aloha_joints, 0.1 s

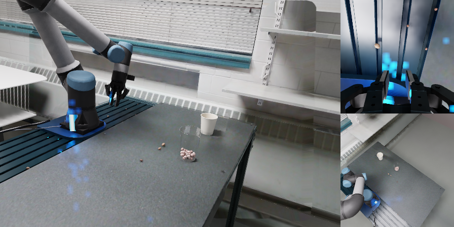R joints -124 -114 150 -111 -102 323, 28 192 88, 2 -33 -94, 100 8 -1, 23. Camera 820 -839 532, -39 85 -35, 89 45 9
[-2.161, -1.992, 2.623, -1.932, -1.778, 5.635, 0.28]

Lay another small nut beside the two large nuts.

[-2.018, -1.898, 2.601, -1.941, -1.744, 5.821, 0.28]
